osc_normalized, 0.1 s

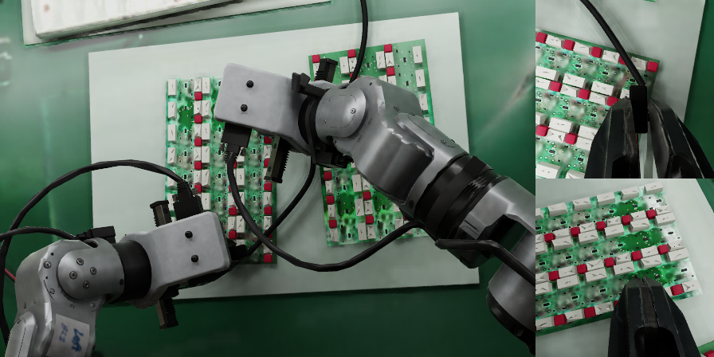R 323 140 22, 26 66 -71, 93 -37 -1, 0. L 204 187 26, 6 -57 -82, -99 -12 1, 11. Camera 139 -28 873, 15 19 -97, -14 -97 -21

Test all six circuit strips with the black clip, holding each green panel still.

[0.000, 0.000, 0.000, 0.000, 0.000, 0.000, 1.00, -0.001, 0.029, 0.062, 0.008, 0.010, 0.006, 1.00]
